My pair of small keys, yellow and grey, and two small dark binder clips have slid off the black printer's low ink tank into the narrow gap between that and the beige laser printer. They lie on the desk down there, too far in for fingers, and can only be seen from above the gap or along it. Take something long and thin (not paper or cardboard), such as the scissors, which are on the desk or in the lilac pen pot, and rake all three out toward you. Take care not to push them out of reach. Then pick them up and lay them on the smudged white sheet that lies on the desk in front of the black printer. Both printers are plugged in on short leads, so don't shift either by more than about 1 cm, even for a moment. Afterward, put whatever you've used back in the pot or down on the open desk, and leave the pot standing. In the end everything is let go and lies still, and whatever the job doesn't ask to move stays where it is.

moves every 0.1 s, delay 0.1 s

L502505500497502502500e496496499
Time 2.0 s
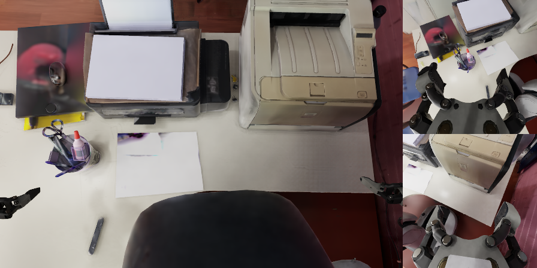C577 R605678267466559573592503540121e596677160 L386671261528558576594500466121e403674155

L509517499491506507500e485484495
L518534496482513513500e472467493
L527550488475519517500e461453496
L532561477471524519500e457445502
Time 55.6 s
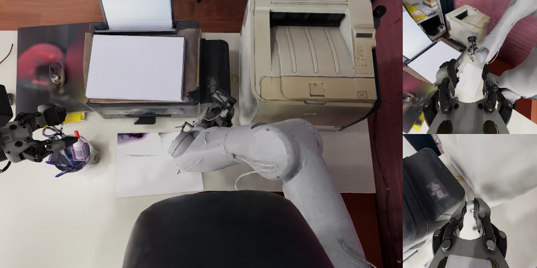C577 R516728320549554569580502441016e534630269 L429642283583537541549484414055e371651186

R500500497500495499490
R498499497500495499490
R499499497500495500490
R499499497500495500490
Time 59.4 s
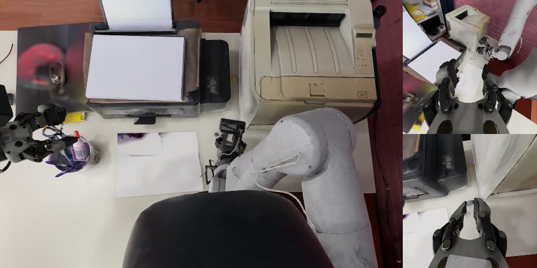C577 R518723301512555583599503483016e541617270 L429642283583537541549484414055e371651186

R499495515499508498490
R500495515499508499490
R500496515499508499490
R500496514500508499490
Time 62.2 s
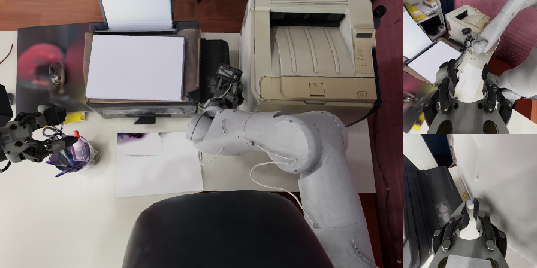C577 R522720340539550577590494458016e542624271 L429642283583537541549484414055e371651186

R501501514
R501501515
R501501515500501501490
R500502515
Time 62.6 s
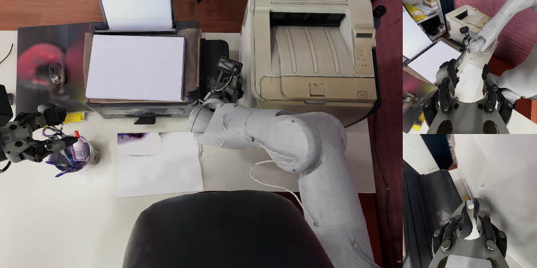C577 R523720345539550577590494457016e542626271 L429642283583537541549484414055e371651186

R500501512
R501501511
R500501513
R500501515
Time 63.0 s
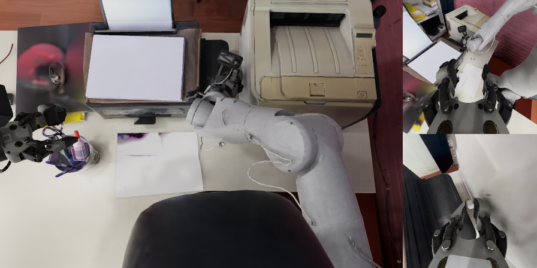C577 R523721351539551577590495457016e542629271 L429642283583537541549484414055e371651186

R500501515
R500501514500500501490
R500501513
R501501512
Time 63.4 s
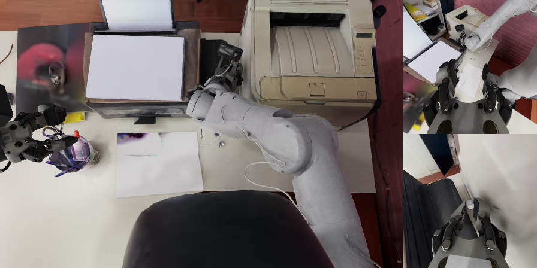C577 R523721356539551577590496457016e541631271 L429642283583537541549484414055e371651186

R500501506
R500501506
R499501507
R500500508
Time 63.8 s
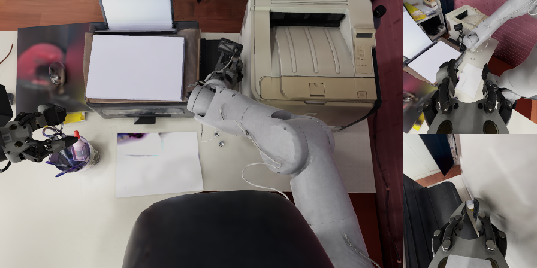C577 R523722360539551576590496457016e540633271 L429642283583537541549484414055e371651186

R500501508
R500501507
R500501506
R499501505501499501490
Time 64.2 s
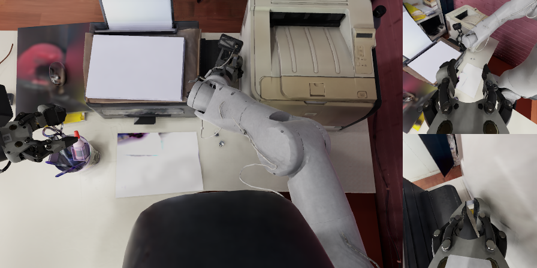C577 R523722362539551576590496457016e539635271 L429642283583537541549484414055e371651186

R499500505
R500500503
R501501503
R500503503
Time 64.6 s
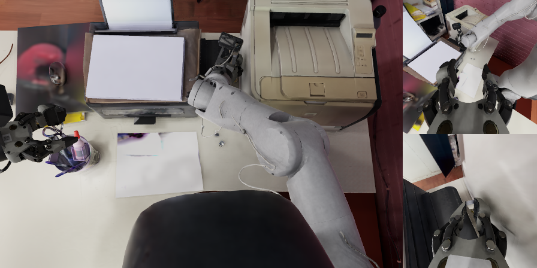C577 R523722364538551577590497457016e539636270 L429642283583537541549484414055e371651186

R499504503
R499503502
R499503501
R499504501
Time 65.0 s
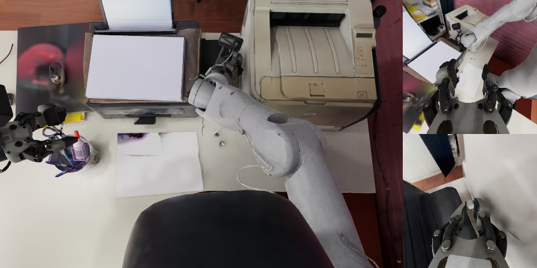C577 R523723365538551577590497457016e538638270 L429642283583537541549484414055e371651186

R499505500
R499505500
R499504500
R499504500
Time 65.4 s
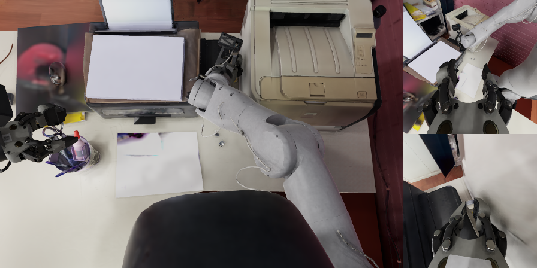C577 R523725365538551577590497457016e538640270 L429642283583537541549484414055e371651186

R499503500
R499502500
hold
hold
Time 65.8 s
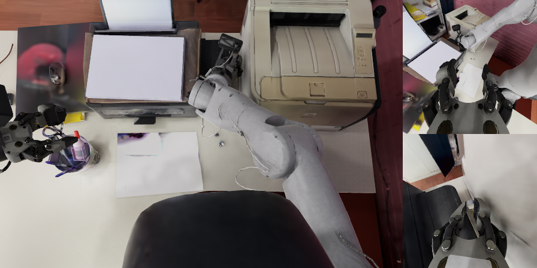C577 R523726365538551577590497457016e538641270 L429642283583537541549484414055e371651186

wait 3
R500504499500500501490
R500507498500500502490
R501507498
R502505499
R501502498
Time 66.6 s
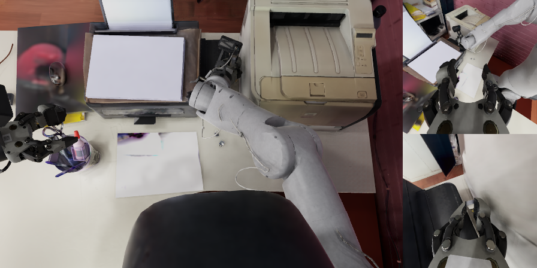C577 R522728364537552577591499458016e538641270 L429642283583537541549484414055e371651186

R500500497
R500500492499501499490
R501500488
R501500488500500499490
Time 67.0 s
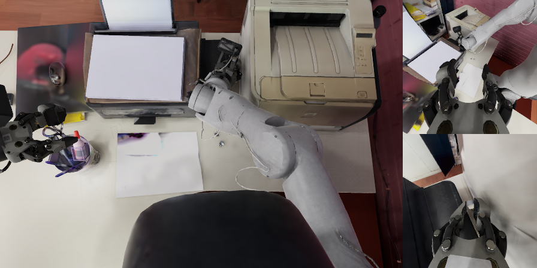C577 R522728361538551577590497457016e538641270 L429642283583537541549484414055e371651186

R501500489
R501500491500500499490
R501500492
R501500492
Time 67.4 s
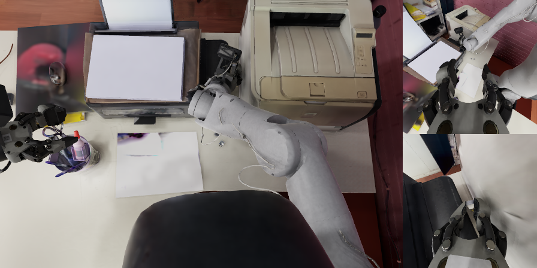C577 R523728358538551577591496458016e539639270 L429642283583537541549484414055e371651186

R500500492499501499490
R500500493
R500500494
R500500494
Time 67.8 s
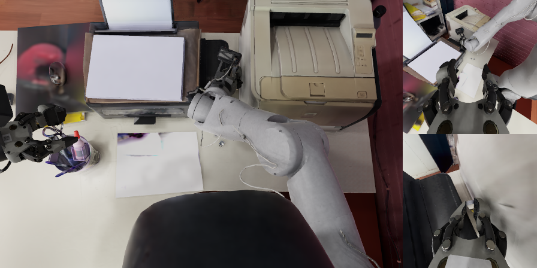C577 R523728355539551577590495457016e540637271 L429642283583537541549484414055e371651186

R501500495
R501500495
R501500495500500499490
R500500496
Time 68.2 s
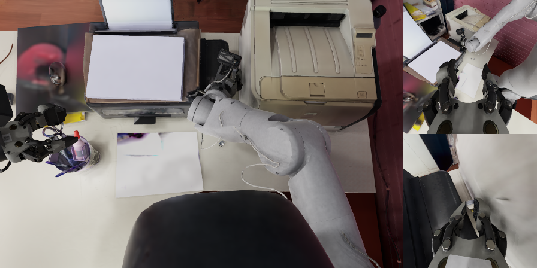C577 R523728353539550577590495457016e540636271 L429642283583537541549484414055e371651186

R500500496
R500500495
R500500495
R501500495
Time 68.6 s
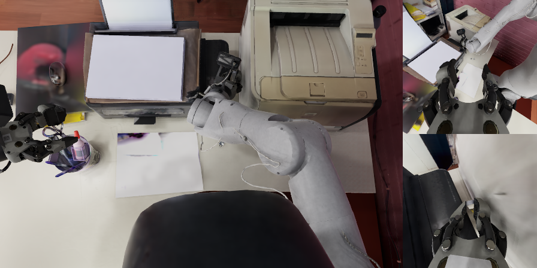C577 R523728352540550577590494458016e540636271 L429642283583537541549484414055e371651186

R501500496
R501500496
R501500495
R500500497
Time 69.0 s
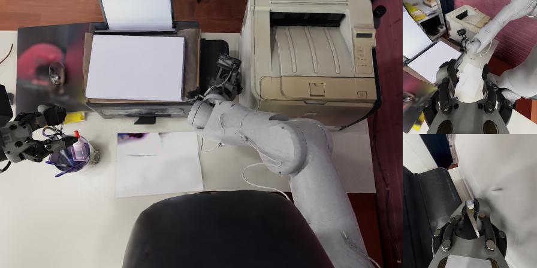C577 R523728350540550577590494457016e540635271 L429642283583537541549484414055e371651186

hold
hold
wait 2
R500500493
R500500487500500499490
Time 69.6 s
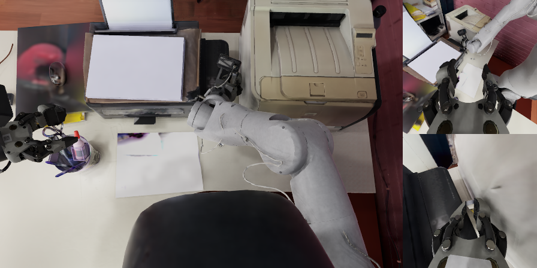C577 R523728349540550577590494457016e541635271 L429642283583537541549484414055e371651186

R500500486
R499500486
R500500485
R499500485
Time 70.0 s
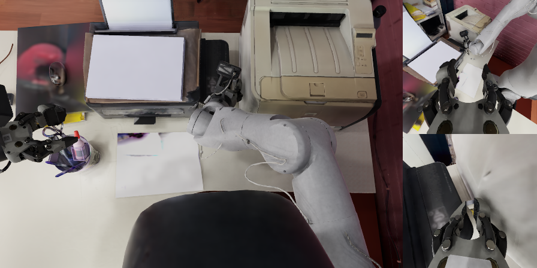C577 R523728344540550577590493457016e541633271 L429642283583537541549484414055e371651186

R500500486
R499500486
R500500486
R499500485
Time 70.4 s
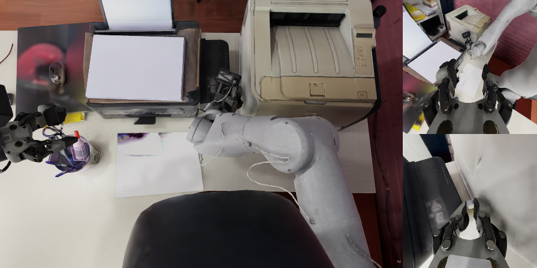C577 R523728337540550577590494457016e542632271 L429642283583537541549484414055e371651186

R499500485
R499500485
R500500485
R500500485
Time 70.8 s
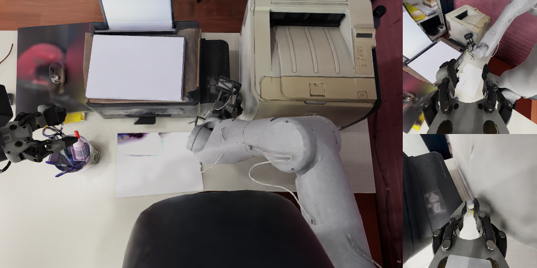C577 R523728331540550577590494457016e542631272 L429642283583537541549484414055e371651186

R499500486
R499500486
R500500491
R499500492
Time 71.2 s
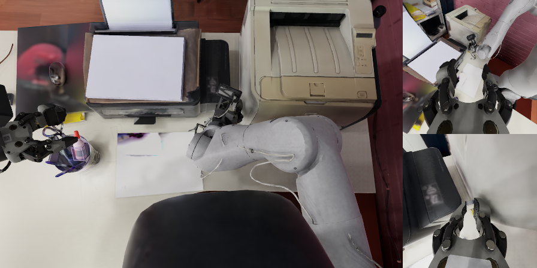C577 R523728326540550577590493457016e542630272 L429642283583537541549484414055e371651186

R499500491
R499500490e490495498
R499500490500501499490e488495497
R498500491
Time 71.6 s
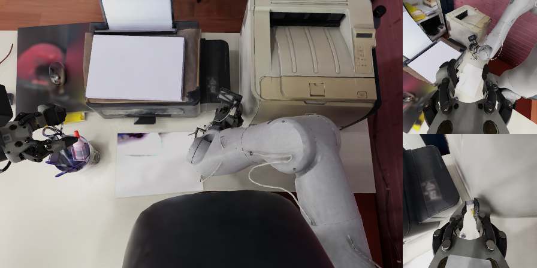C577 R523728322541550576590493456016e541629271 L429642283583537541549484414055e371651186

R498500493
R499500493
R499500493
R498500494e491496498
